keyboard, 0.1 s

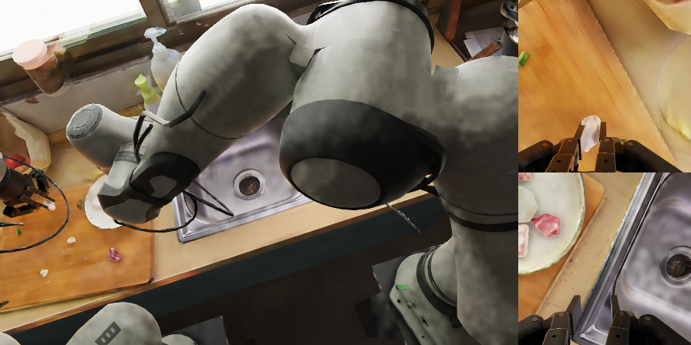R -338 729 305, -2 100 3, 75 -1 66, 36. L -676 732 309, 1 100 2, 36 -2 93, 19. Camera 807, -11 89 44, 99 12 0

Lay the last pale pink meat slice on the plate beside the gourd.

R> d28 w3 q1 x1 L> d18 r1 w6 i2 e9 x18
